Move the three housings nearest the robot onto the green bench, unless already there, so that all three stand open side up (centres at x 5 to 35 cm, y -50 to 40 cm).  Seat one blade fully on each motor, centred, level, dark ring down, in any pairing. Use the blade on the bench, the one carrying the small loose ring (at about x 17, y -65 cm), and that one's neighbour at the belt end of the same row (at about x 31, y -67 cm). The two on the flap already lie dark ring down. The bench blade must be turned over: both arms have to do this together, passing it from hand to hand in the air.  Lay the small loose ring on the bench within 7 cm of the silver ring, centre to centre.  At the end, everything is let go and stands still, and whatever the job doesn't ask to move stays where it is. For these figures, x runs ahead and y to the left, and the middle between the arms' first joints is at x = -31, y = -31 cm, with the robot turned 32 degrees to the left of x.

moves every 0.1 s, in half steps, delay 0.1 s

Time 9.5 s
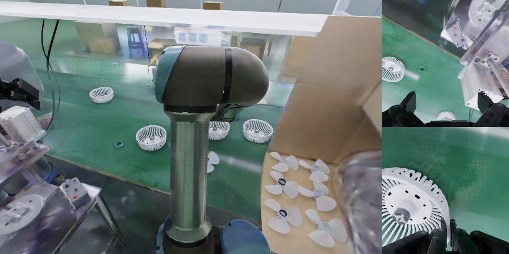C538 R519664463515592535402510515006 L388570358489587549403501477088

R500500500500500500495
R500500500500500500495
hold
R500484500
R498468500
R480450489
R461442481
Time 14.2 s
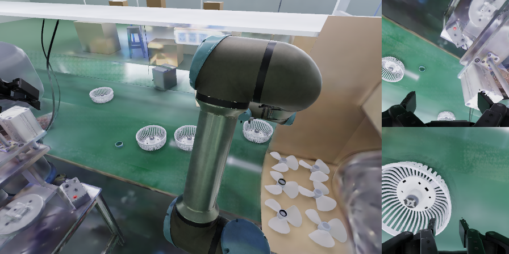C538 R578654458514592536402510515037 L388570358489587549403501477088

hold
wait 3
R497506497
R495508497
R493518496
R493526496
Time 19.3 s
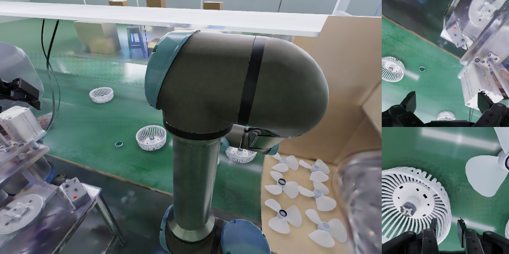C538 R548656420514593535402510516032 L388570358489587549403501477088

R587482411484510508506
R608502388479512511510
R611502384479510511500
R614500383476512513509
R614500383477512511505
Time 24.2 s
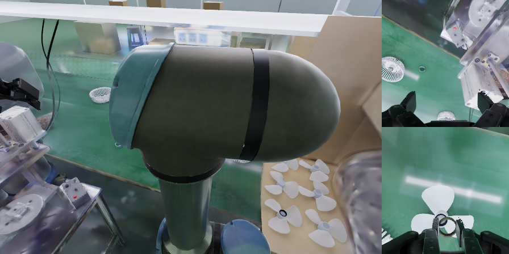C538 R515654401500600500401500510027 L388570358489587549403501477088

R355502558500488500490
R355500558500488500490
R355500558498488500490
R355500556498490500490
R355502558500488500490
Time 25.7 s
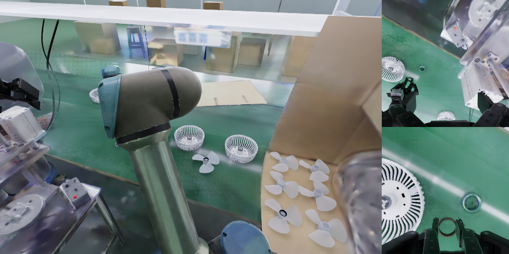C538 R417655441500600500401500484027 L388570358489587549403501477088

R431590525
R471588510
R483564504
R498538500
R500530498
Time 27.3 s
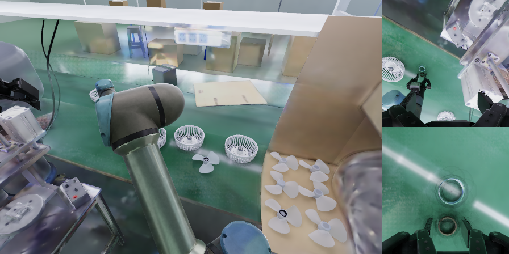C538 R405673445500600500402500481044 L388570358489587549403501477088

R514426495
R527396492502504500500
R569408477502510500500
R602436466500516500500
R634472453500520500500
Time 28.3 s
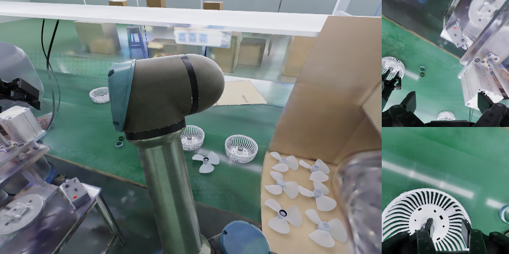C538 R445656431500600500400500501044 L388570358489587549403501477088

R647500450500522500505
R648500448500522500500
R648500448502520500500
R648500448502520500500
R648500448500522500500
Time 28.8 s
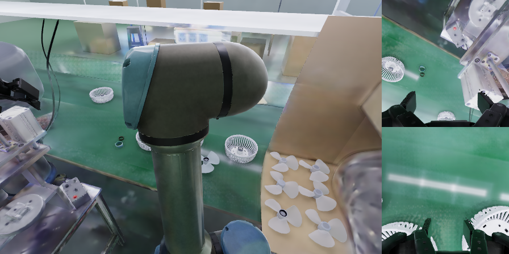C538 R478657419500600499402500518049 L388570358489587549403501477088

R648500448500522500500
R648500448500522500500
R646500448502522499500
R623510457500518498500
R603520463500514498500
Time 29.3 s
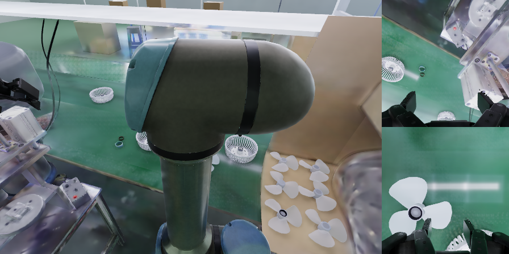C538 R511657407500600500406500534049 L388570358489587549403501477088

R560534479500508500500
R533538489
R506526499
R502512499
hold
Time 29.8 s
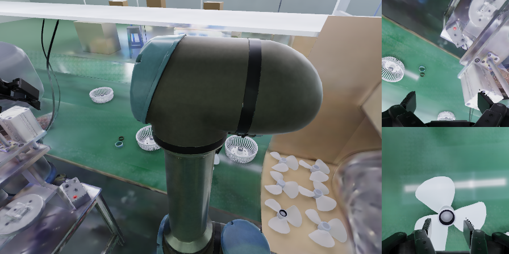C538 R522664404500600500408500539049 L388570358489587549403501477088

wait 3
R500510498
R499520496
R499526496
R499522496
R500516498
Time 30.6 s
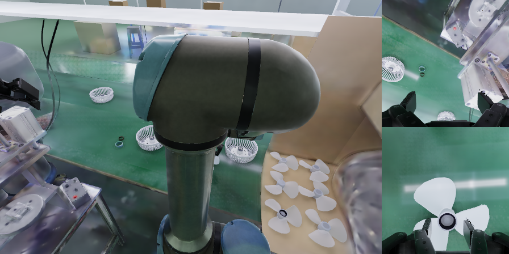C538 R522667403500600500408500539049 L388570358489587549403501477088

R500512498
R500506500500500500460
R500502500500500500460
R500500500500500500460
R500500500500500500470
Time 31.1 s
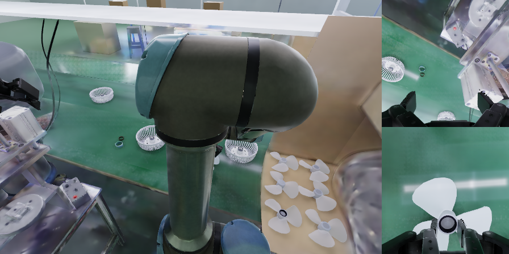C538 R522669403500600500408500539030 L388570358489587549403501477088

R500500500500500500471
R500500500500500500471
R500484500500500500471 L507504504500500498500
R500466500 L513506507501502496500
R482432496491500510490 L533516518505502489500
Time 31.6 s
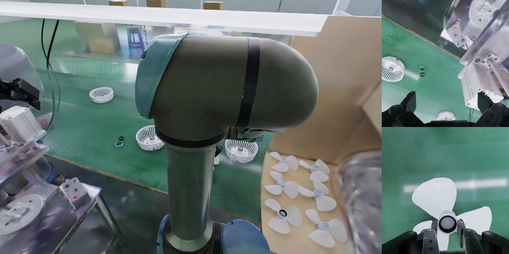C538 R522668402500600500408500539029 L388570359490587549403502477088

R466414494483500519490 L545524525508504485500
R437420489471500536490 L567536536511506480500
R419442485461500544490 L579540541512508476500
R409456487454500555490 L588546545513508472500
R411456494452500555490 L590548546513506472500
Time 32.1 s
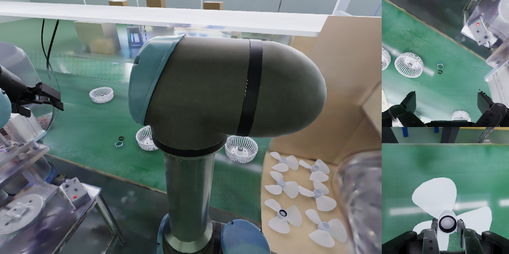C538 R510652400477595480409487540029 L401576366504583555403517482088

R419450502452500556490 L590548546513508470500
R425446505450500556490 L590548546513508470500
R433440513450500556490 L586550545514508468500
R439438516450500556490 L586550545514508468500
R447434525452500556490 L586552543516510467494
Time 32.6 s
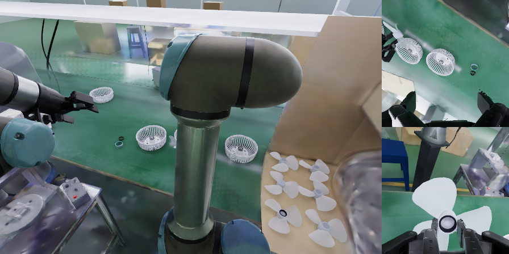C538 R492640401441562448420466550029 L421587376526573563409541490088

R452430528451500558490 L588552543516510465494
R460430532452500555490 L587556541516510465490
R466432533455500551490 L585556540517510463500
R475450527467500537490 L585558539517510461491
R483464521478500526490 L584558536518510459495
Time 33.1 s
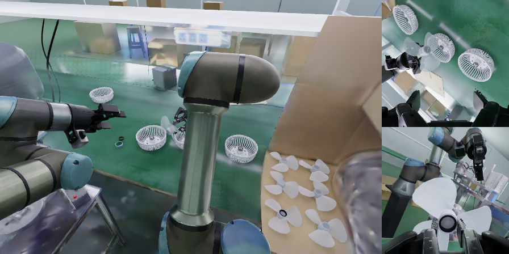C538 R482625407425510434437457565029 L441599386550553569424565504078

R492484508489500510490 L584560536518512457489
R497494503 L582562534520512458494
L579564533520512458487
L575564530518512457493
L562554525517512461488
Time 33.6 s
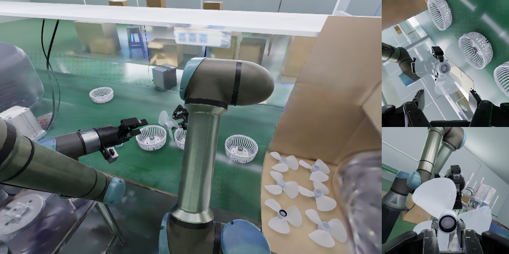C538 R481622409425500434440457568029 L459612394569522569451584522063

L551544518514510466495
L532528512509506478493
L523522507506504485500
L510510502503502495500
L506506501
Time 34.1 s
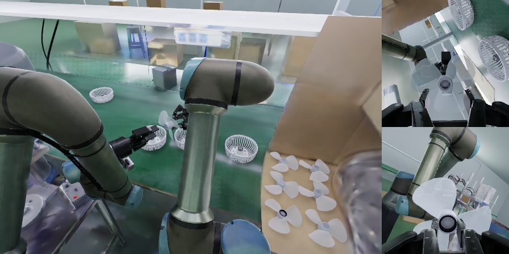C538 R481622409425500434440457568029 L468620397575501566471590532053

hold
hold
hold
L516498512
L530496521
L542496530
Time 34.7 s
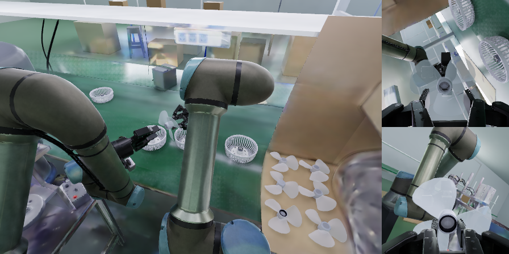C538 R481622409425500434440457568029 L470620398575500566471590533053

L540496532
L533498526
L524500520
L514502511
L510500511
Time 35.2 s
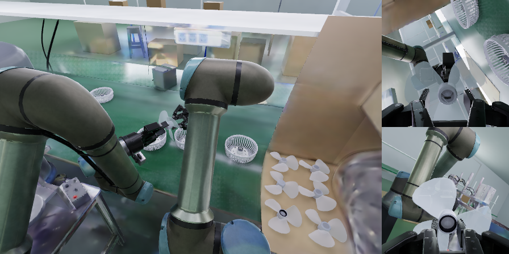C538 R481622409425500434440457568029 L478620404575500566471590533053

L505502505500500500460
L501502502500500500460
L500502500500500500460
L500500500500500500464
L500498498500500500470
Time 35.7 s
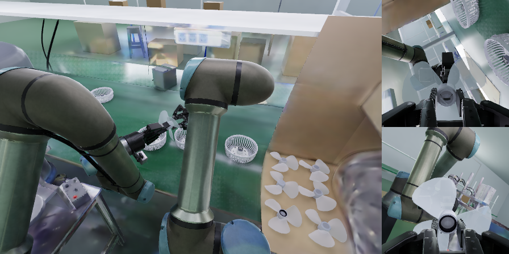C538 R481622409425500434440457568029 L478620405575500566471590533030

L500500500500500500470
R500500500500500500524 L500500500500500500470
R500500500500500500524
R500500500500500500524
R500500500500500500515
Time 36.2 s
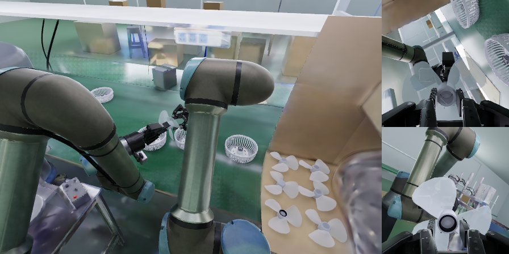C538 R481622409425500434440457568044 L478620405575500566471590533030

R514500511
R526500522
R545508517511500490500 L497504503498500501490
R553516502519498482500 L496510507495500505490
R568524481533498465500 L492520517489500514490
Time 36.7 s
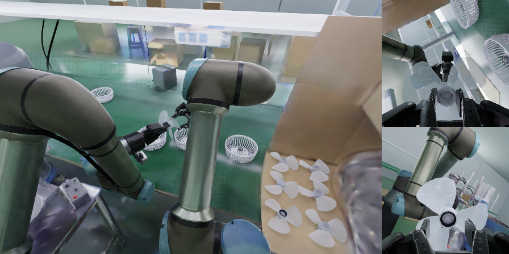C538 R486622411425505434439457566053 L478620405575501566470590532030

R577528469541498456500 L490526524483500519490
R588532459549498448500 L484536533477500527490
R592534460550498446500 L482544541472500532490
R598534457550498446500 L477544544469500536490
R605536455550498446500 L475544545467500535490
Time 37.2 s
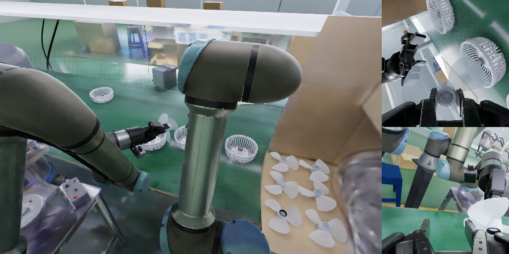C538 R504630404437552443423462551053 L475628412573526564454587517030

R619538450549496448500 L473540543469500538490
R628538446549496448500 L473538543469500538490
R636538444543498455500 L474534541469500538490
R638536444538498460500 L472532541467500537490
R642534445528500470500 L470528538467500537490
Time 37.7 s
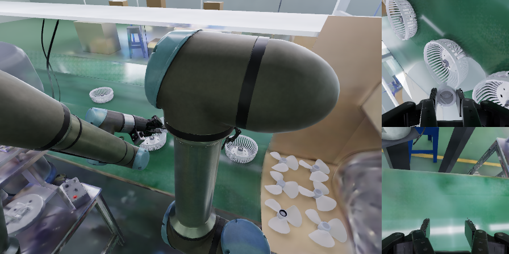C538 R532638393466589469410479537053 L470638422560561552430571496030

R640530445522498474500 L469524538469500538490
R640530445519500480500 L467520535469500538490
R640530445519498480500 L467516535469500538490
R642530445517500481500 L466512533467500537490
R640528445517498481500 L466510531467500537490
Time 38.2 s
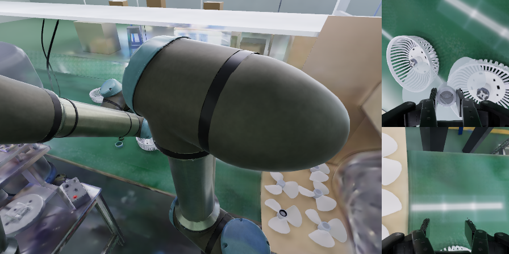C538 R564645381485598486406490534053 L462643430537587532412544481030

R638528446517500481500 L465506529467500537490
R638528446517498481500 L463502526467500537490
R613544455514500485500 L463502524471500534490
R589558463511498490500 L468504521474500531490
R543562481505500495500 L476518515480500522490
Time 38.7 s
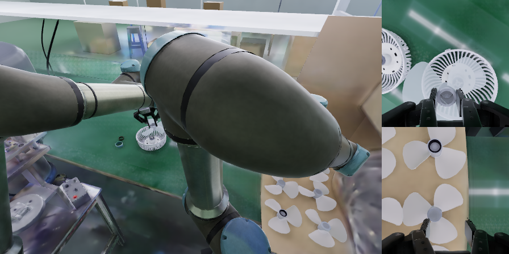C538 R594653369499600498405499532053 L454644437510599509404512474030

R520552492 L483528510484500517490
R500530500 L491532504492500508490
R499514498 L495526503495500505490
L498516500
L498508500
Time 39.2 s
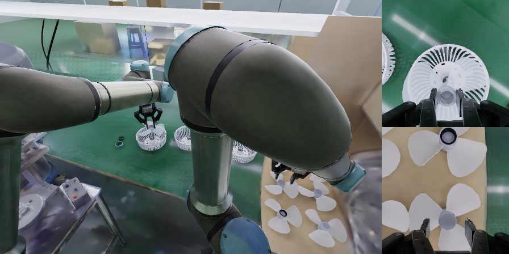C538 R598661368500600500405500532053 L452649439500600500404500473030

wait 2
R500510498 L497500497
R500520500 L495500495
R500526500 L495504495
R500524500 L495508497
R500518500 L496518499
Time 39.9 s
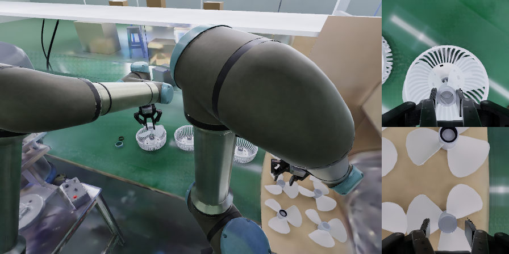C538 R598664368500600500405500532053 L451650438500600499404500473030

R500514500 L499528498
R500506500500500500460 L500542498
R500502500500500500460 L500550498
R500500500500500500460 L500550500
R500500500500500500466 L500544500
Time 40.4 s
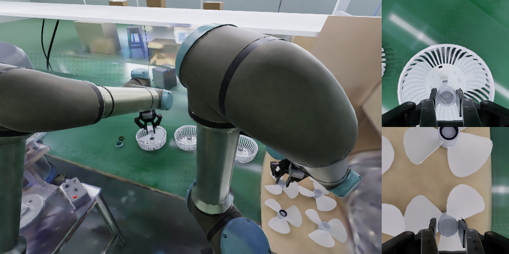C538 R598666368500600500405500532032 L450657438500600500404500473030

R500500500500500500470 L500534500
R500500500500500500470 L500528498
R500500500500500500470 L500520500
L500518500
L500512500
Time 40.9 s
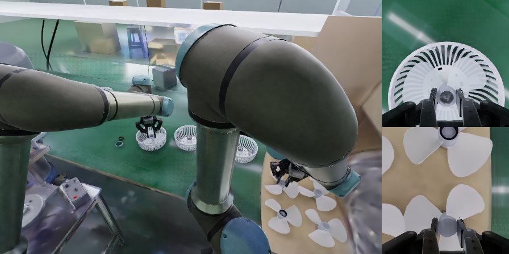C538 R598666368500600500405500532030 L450664438500600500404500473030

L500510498
L500506498
L500504500
hold
hold
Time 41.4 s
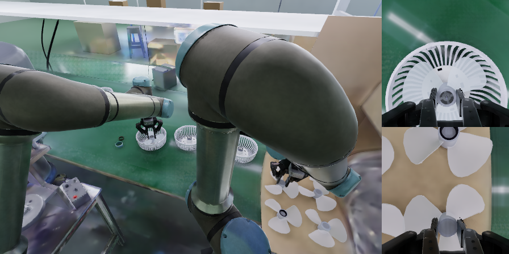C538 R598666368500600500405500532030 L450665438500600500404500473030

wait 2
R493484503 L500500500500500500514
R486468505 L500500500500500500514
R481434512 L500500500500500500514
R479412518 L500500500500500500509
R465420551 L500484500
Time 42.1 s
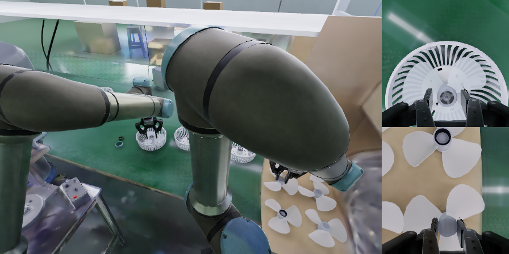C538 R595659369500600500405500532030 L450665438500600499404500473044

R450446581 L500468500
R430480613 L494424499
R424492624 L486390499
R418500633 L450376492502500500519
R419500633 L419386485502500500519
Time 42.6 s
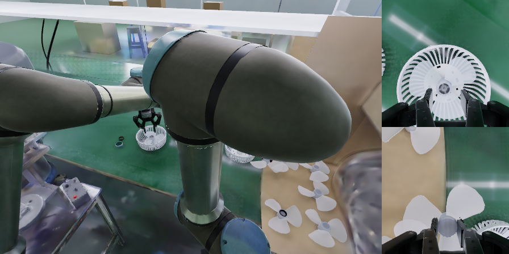C538 R582650390500600500405500532030 L449652437500600499404500473044

R423500626 L392416481502500500537
R427502618 L388436480500500500524
R446500588 L411464483500500500525
R461502561 L437474487500500500514
R484500525 L473488494500500498507
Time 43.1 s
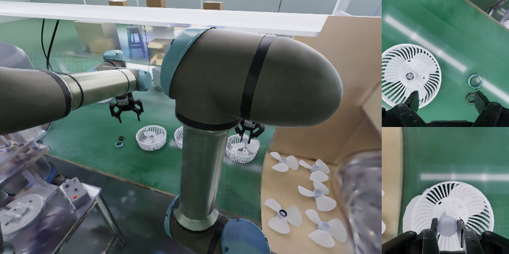C538 R566649415500600500405500532030 L428636434500600500404500473084

R493502511 L486494497
hold
hold
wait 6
R500514502
R501530502
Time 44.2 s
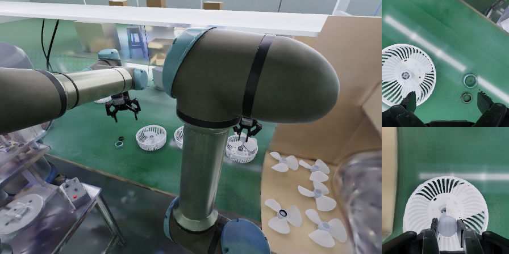C538 R565650418500600500405500532030 L425635433500600500404500473087

R500548502
R500554500
R500552498
R499544498
R499534498
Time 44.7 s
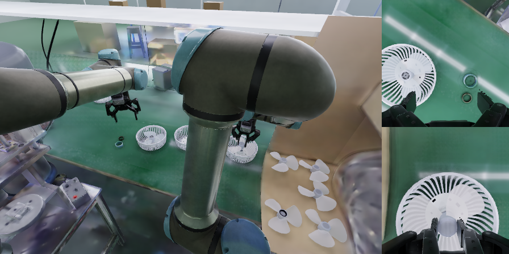C538 R565660418500600500405500532030 L425635433500600500404500473087

R498528500
R498522500
R498518500
R499512498
R499508498
